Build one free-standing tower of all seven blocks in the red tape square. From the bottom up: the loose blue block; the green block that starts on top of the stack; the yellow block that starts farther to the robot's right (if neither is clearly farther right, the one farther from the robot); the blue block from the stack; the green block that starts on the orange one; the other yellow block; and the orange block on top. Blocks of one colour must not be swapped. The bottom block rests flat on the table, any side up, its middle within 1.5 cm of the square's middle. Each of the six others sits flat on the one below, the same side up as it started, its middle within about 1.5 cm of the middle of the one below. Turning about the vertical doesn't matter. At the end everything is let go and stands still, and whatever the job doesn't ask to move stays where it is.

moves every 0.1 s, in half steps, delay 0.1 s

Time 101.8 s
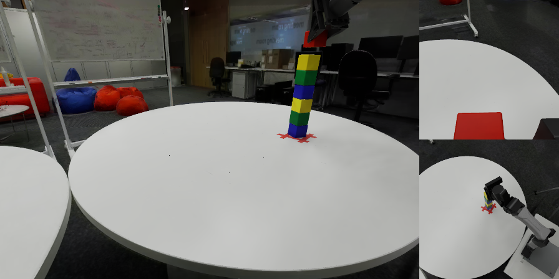C523 R583496439476545586596498528047

R501496498
R501494498
R501492498
R499492498
R501492498
R502492499
R494502500
R485508500
R482514503
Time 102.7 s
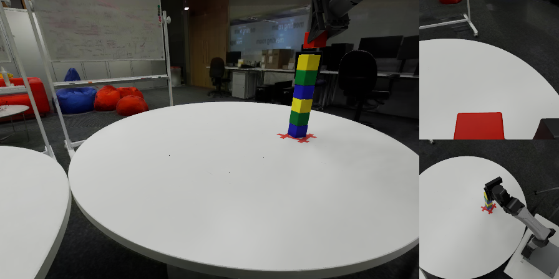C523 R583497439476546585596498528047

R484508502
R488506503
R493508506
R497512505
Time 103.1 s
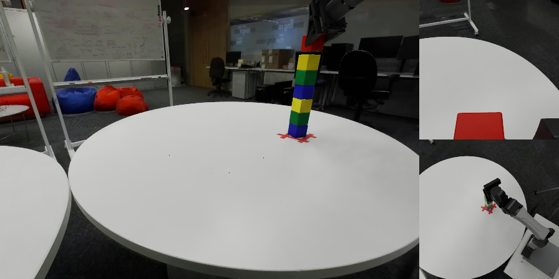C523 R582499439476546585596498528047

R497504503
R498498501
R498504501
R498504501
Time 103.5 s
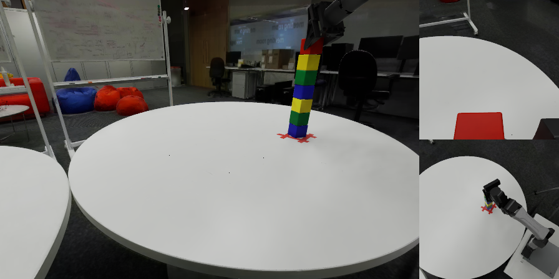C523 R581501439476546586596498528047

R498504501
hold
R499504498
hold
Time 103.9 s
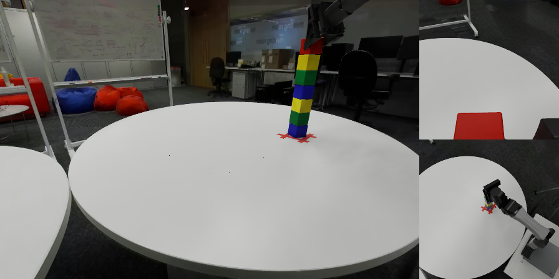C523 R581501439476545586596499528047

hold
hold
hold
hold
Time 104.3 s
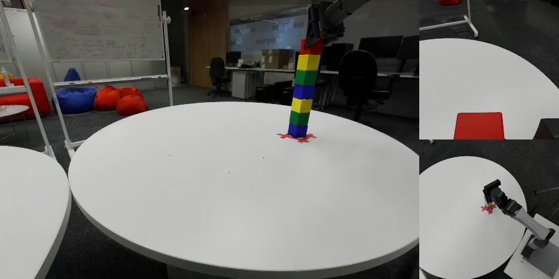C523 R581501439476545586596499528047

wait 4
R500502500500500500528
R500502500500500500528
R498502501500500500523
hold
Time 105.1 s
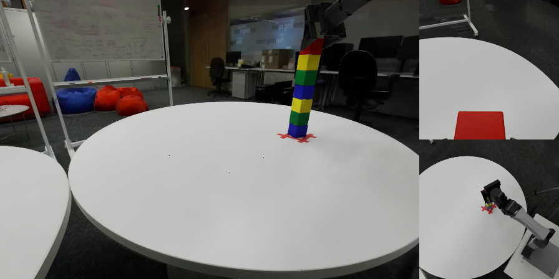C523 R581502439476545586596499528074

hold
R501496502
R501496502
R505494486
R508492469
R518486442
R523480423
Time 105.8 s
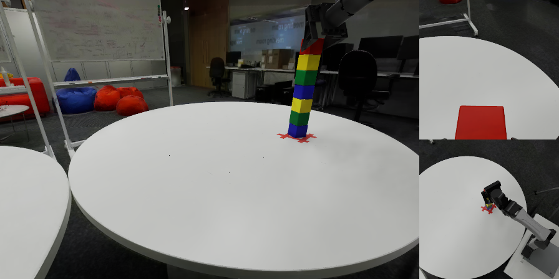C523 R582502436476545586596498528074

R522482434
R524488436
R523502440495502497500
R522516442490502494500
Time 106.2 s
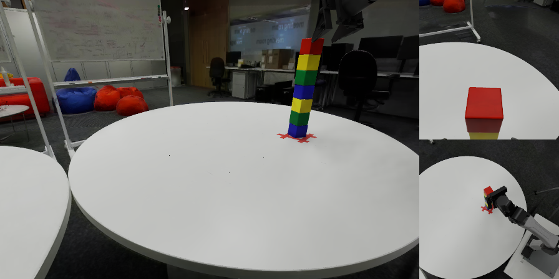C523 R584496425473540588596500529074

R521518447490502494500
R520516457490502494500
R519518464492504494500
R516518469492502494500
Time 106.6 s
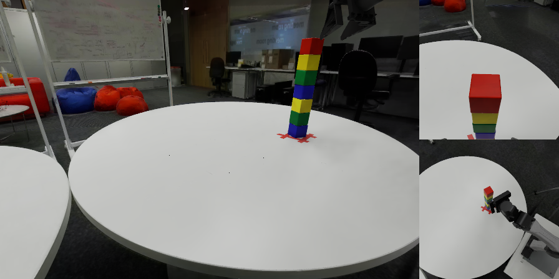C523 R586494418473541587596501529074

R514522474492502494500
R514520476492502494500
R513518478492502494500
R512518476492502494500
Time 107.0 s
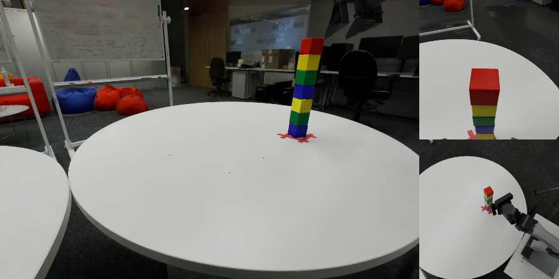C523 R588494414473541587596500529074

R511518478492502494500
R510520483492502494500
R510520489492502494500
R509522494492502494500
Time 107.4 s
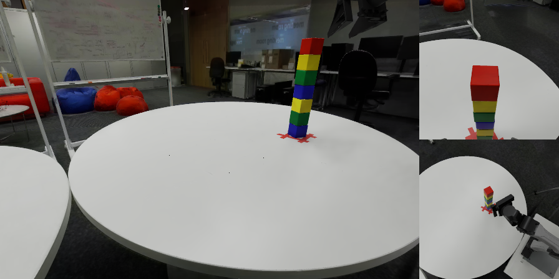C523 R588494412474541587596500529074

R507522494492502494500
R507520494494502493500
R507520494494500493500
R505518497495500495500
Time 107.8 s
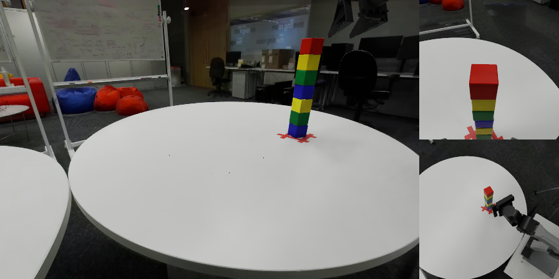C523 R589494412475542587596500528074

R503512497
R501504498
hold
hold
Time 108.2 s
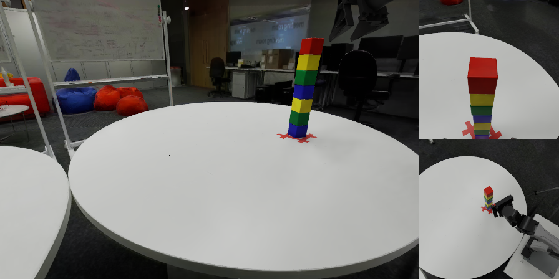C523 R589496411476544586596498528074

hold
hold
hold
hold
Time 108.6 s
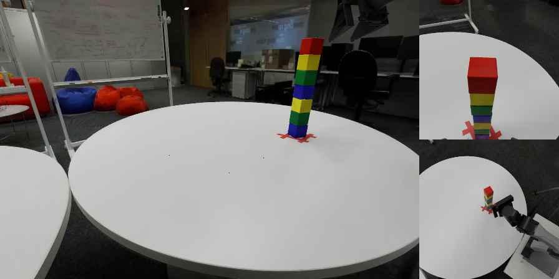C523 R589496411476544586596498528074

hold
hold
hold
hold
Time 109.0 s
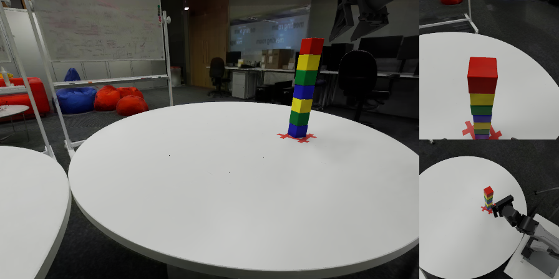C523 R589496411476545586596499528074

hold
hold
hold
hold
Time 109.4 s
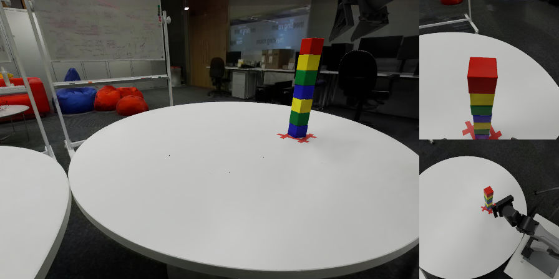C523 R589496411476544586596499528074

done
